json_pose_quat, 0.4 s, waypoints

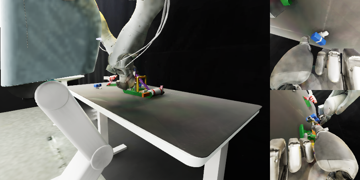R 363 7 86, 37 90 -22, -19 30 93, 31, tips -38 -76 202, -33 -111 201, -18 -75 101, 2 -78 93, 20 -85 82. L 613 166 46, 25 -22 -94, 69 73 1, 75, tips -57 59 199, -58 147 199, -21 77 100, 0 79 94, 18 86 83. Camera -139 -683 200, 63 75 -19, 77 -64 0
{"right": {"position": [0.363, 0.007, 0.086], "rotation": [0.208, 0.036, 0.780, 0.590], "gripper": 0.031, "thumb": [-0.038, -0.076, 0.202], "index": [-0.033, -0.111, 0.201], "middle": [-0.018, -0.075, 0.101], "ring": [0.002, -0.078, 0.093], "little": [0.020, -0.085, 0.082]}, "left": {"position": [0.613, 0.166, 0.046], "rotation": [0.160, 0.366, 0.915, -0.058], "gripper": 0.075, "thumb": [-0.057, 0.059, 0.199], "index": [-0.058, 0.147, 0.199], "middle": [-0.021, 0.077, 0.100], "ring": [0.000, 0.079, 0.094], "little": [0.018, 0.086, 0.083]}}

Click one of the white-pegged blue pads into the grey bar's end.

{"right": {"position": [0.363, 0.008, 0.086], "gripper": 0.032, "ring": [0.002, -0.078, 0.094]}, "left": {"position": [0.615, 0.164, 0.023], "rotation": [0.159, 0.364, 0.916, -0.060], "gripper": 0.077, "index": [-0.058, 0.146, 0.199]}}
